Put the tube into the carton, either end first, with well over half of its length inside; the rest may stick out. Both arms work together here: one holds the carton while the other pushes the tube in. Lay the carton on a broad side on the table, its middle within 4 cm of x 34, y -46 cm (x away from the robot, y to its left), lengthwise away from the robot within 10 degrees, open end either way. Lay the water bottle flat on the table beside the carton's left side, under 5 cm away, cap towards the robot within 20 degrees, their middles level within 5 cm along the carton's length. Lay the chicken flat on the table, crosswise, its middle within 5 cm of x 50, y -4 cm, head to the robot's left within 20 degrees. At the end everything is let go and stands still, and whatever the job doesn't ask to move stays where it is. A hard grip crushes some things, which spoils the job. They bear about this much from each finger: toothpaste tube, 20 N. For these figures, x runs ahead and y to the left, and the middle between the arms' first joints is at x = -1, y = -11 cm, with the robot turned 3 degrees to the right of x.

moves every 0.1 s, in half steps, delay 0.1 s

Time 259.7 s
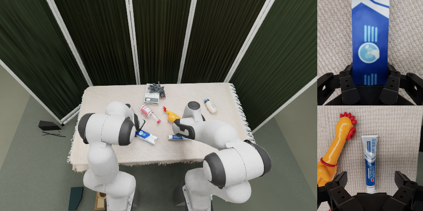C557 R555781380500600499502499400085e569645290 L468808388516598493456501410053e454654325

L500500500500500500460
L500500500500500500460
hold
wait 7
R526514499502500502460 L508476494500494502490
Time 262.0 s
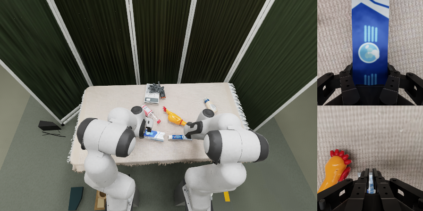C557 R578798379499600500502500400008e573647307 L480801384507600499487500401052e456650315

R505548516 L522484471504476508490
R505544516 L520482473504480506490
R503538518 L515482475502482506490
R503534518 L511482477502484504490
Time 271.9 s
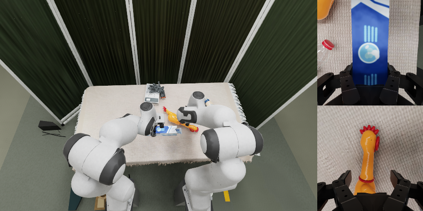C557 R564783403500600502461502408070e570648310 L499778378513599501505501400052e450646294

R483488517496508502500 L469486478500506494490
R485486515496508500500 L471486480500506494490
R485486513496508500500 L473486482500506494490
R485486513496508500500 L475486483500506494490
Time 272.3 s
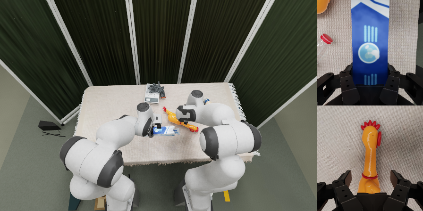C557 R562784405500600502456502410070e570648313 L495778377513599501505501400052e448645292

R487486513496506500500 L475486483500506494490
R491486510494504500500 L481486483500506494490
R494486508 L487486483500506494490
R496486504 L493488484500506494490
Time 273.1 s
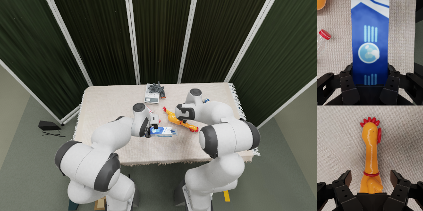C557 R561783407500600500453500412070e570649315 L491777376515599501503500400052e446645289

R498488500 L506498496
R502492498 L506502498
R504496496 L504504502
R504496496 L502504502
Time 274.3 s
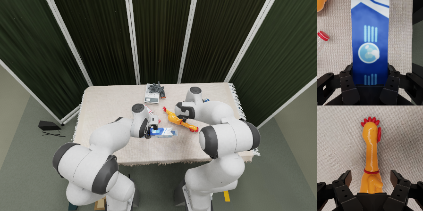C557 R560781408500600499453499412070e570649314 L492776374516599501502500400052e445645287

R500502496 L502498506
L502498506
L502498506
hold
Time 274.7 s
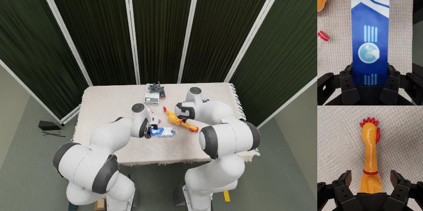C557 R560782407500600499453499412070e570648314 L492776375516599501502500400052e445645287

hold
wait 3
R498532502
R498560502
R498560502
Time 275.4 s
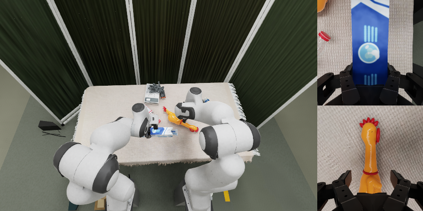C557 R560782407500600499453499412070e570649314 L492776375516599501502500400052e445645288

R498574504
R497574510
R497572512
R497562512
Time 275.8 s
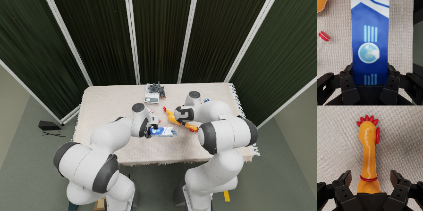C557 R560791406500600499454499411070e570650319 L492776375516599501502500400052e445645288

R497556512
R499548512
R499542514
R499538514
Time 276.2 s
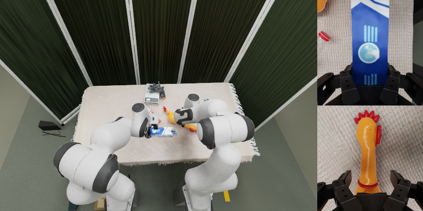C557 R560797405500600499455499411070e569652325 L492776375516599501502500400052e445645288

R501530514
R501530514
R501530514
R501532516
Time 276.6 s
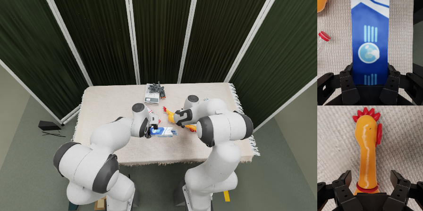C557 R560800405500600499455499411070e569653327 L492776375516599501502500400052e445645288

R501528516
R503524516
R503520516
R503516516
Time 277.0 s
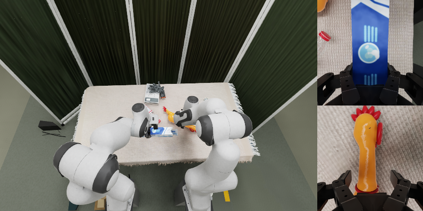C557 R560802405499600499455499411070e569654329 L492776375517599501503500400052e445645288

R503514516
R503514516502504500460
R503512516502504500460
R501510514502502500460
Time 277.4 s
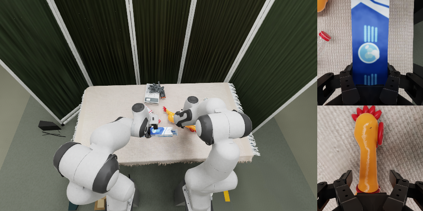C557 R560803406500600500454499411062e569655330 L492776375517599501503500400052e445645288

R499506510500502500460
R498502504500500500460
R496500502500500500461
R496498500500500500470
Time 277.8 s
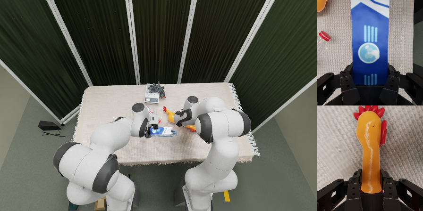C557 R560804407499600500453500412029e570656332 L492776375517599501503500400052e445645288

R498498498500500500473
R498498498500500500473
R498498498500500500473
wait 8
R500468498
R500438498
R502422496
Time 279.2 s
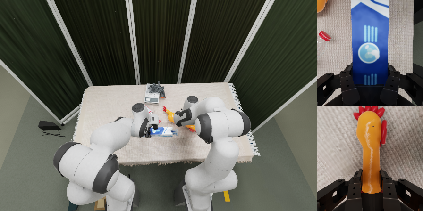C557 R560803408500600500453500412027e569655331 L492776375516599501503500400052e445645288

R508402494500496500490
R513392491500492502490
R517388487498488502490
R517410485498488502490
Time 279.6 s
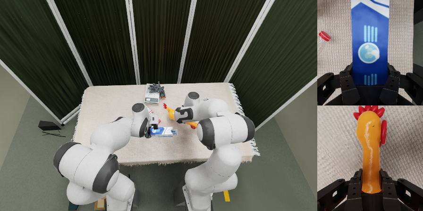C557 R561792409501600501454501411027e570651322 L492776375516599501503500400052e445645288

R533416484498480504490
R549422483498472504490
R557428481498468504490
R569438480498460506490
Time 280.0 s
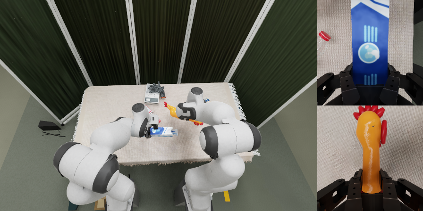C557 R565780408502600501463502407027e570648313 L492776375516599501503500400052e445645288

R577446476498452506490
R584462475498446506490
R588474473498444506490
R586486473498444506490 L528500506500512500490
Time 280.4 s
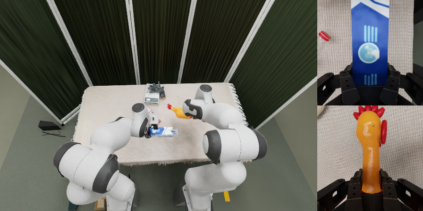C557 R577773407502600501485502401027e572647307 L492776375516599501503500400052e446645288

R584492471496442506490 L555500511500526500490
R578496470498444506490 L583500519500538500490
R574496472498446504490 L603502526500546500490
R557496475498456504490 L593504527498540500490
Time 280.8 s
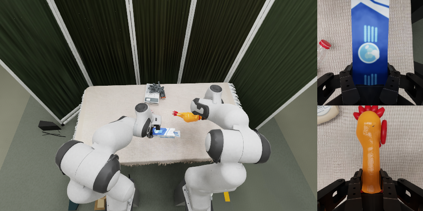C557 R590772406501600501512501401027e574647306 L498775375516599501493502400052e447645289

R555494477498458504490 L595508527496542500490
R559494477498456504490 L594510529494544500490
R553494479498460504490 L583508525494540500490
R561494479498458504490 L589506525492542502490
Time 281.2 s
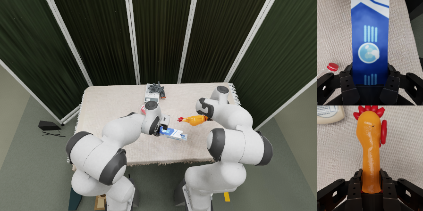C557 R599773404501600501532500405027e576647306 L511775378516599500475504403052e452646296

R565494482498456504490 L593506523492544502490
R557494485498460504490 L583504521492540502490
R561494487498460504490 L589506523492542502490
R565496488498456504490 L593506523492546502490
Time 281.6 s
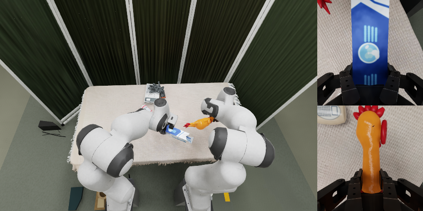C557 R607772402501600501549500413027e577647305 L522776381516599497458504409052e458647303

R559496491498460504490 L581506523492540502490
R565498492498460504490 L587506523492542502490
R567500492496456504490 L591508525492546504490
R558500493496462504490 L581506523492542504490
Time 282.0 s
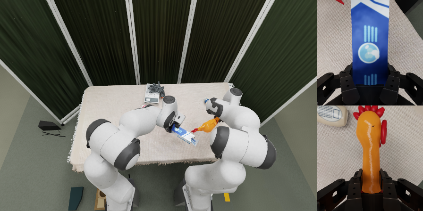C557 R616772400501600501565500424027e579647305 L534775384515599494442504418052e463650309

R562500494496460504490 L589506523494542504490
R566500494498456504490 L593508525494544504490
R560500493498460504490 L581508521494540504490
R565502492498460504490 L587508523492542504490
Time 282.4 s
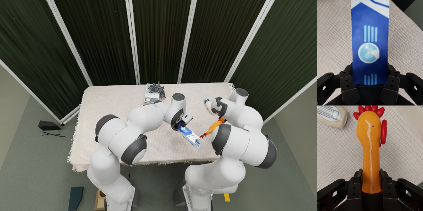C557 R625772399502600501578499437027e580647307 L546775386513599492428504430052e469653316

R567502492498456506490 L591508525492546504490
R556502493498462506490 L579506522492542504490
R560502495498460506490 L587508525494542504490
R564500496498458506490 L591508525494546504490
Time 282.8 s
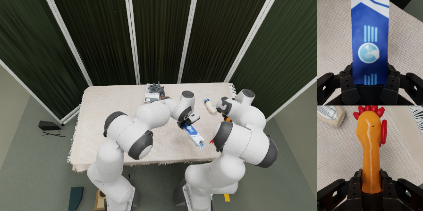C557 R634772398502600501588498453027e582648309 L557775389511599490417503444052e475658322

R556500497498462506490 L581508523494540504490
R560502495498460506490 L587510523494542504490
R564502496498458508490 L591510525494546504490
R556502495498462508490 L579510522494542504490
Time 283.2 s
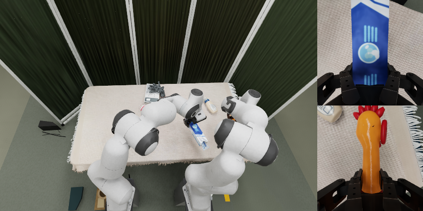C557 R642772397503600500596497471027e584649311 L569775391509599488408503460052e481664327

R540502498498474508490 L579530522494540504490
R522502501500484508490 L577550522494540504490
R506502504500490508490 L573562520494538506490
R500502504500494508490 L561580517494532506490
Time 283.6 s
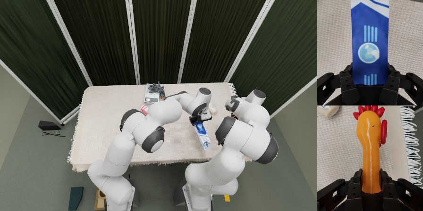C557 R649772396503600499598497482027e585650314 L579778394507599487403503476052e488672333

R500500502500496506490 L549594513494526506490
R498500502500496506490 L537598510494522504490
R500500502502496506490 L526578507494518504490
L520568509496514502490
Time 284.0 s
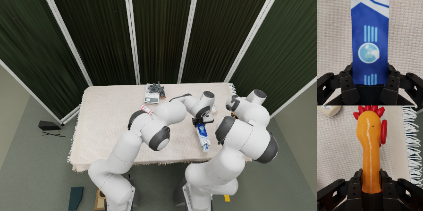C557 R648772396501600499599499484027e585650314 L586790395504599485401502486052e494682338

L518558509498512502490
L516554507500510500490
L516550505500510500490
L514546503500508500490
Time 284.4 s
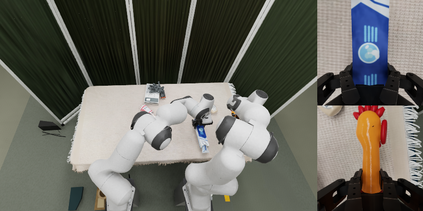C557 R649772396499600500599501485027e586650315 L587798396503599484401501488052e497688340

L512540503500508500490
L510534505500508500490
L510528505500508500490
L508526504500508502490
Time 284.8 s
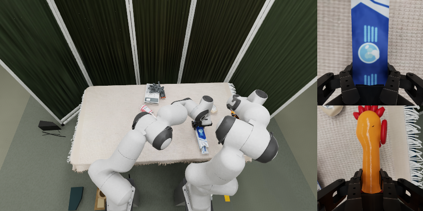C557 R648772397499600500599501485027e586650315 L587803396503599484401501488052e498690341

L508526504500508502490
L508528504500508502490
L508526502500508500490
L508522502500508500490
